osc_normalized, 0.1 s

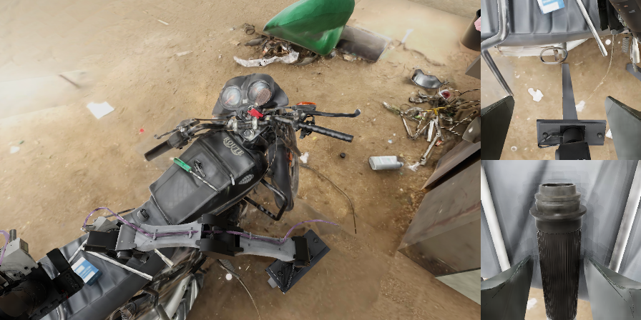R 387 188 22, 47 24 -85, 41 -91 -3, 49. L 278 300 303, 47 -1 -88, 0 -100 1, 87. Camera -5 4 960, 40 -32 -86, -62 -78 0

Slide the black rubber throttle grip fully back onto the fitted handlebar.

[0.001, -0.007, -0.007, -0.008, 0.001, 0.002, -0.04, 0.000, 0.000, 0.000, 0.000, 0.000, 0.000, -1.00]
